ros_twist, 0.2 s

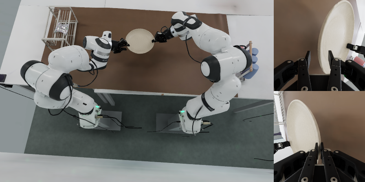R 515 -81 124, -6 76 -65, 5 -65 -76, 8. L 446 123 132, 36 -68 -64, 32 -56 77, 41. Camera -222 12 1168, 30 1 -95, 5 -100 0

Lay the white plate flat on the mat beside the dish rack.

right_twist: {linear: {x: 0.000, y: 0.000, z: 0.000}, angular: {x: 0.00, y: 0.00, z: 0.00}}
right_gripper: {position: 0.000}
left_twist: {linear: {x: 0.001, y: 0.001, z: 0.001}, angular: {x: 0.00, y: 0.00, z: 0.00}}
left_gripper: {position: 0.042}
